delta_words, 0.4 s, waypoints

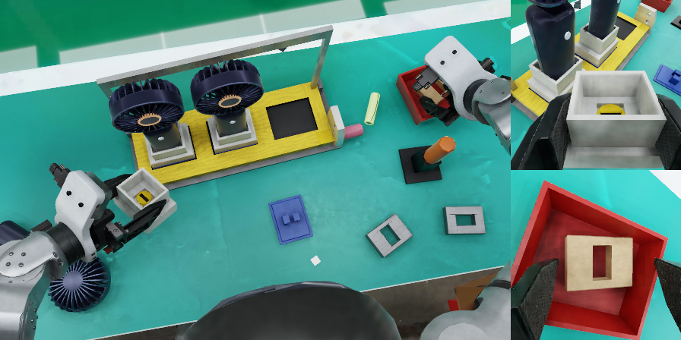R 289 695 316, -12 82 56, 73 -31 61, 69. L -140 608 128, 64 46 61, 74 -16 -66, 49. Camera 731, 0 97 25, 100 0 0

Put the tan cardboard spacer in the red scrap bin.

R left 1 up 19 near 5 tipaway 0 open 1 L right 0 tipaway 0 close 42
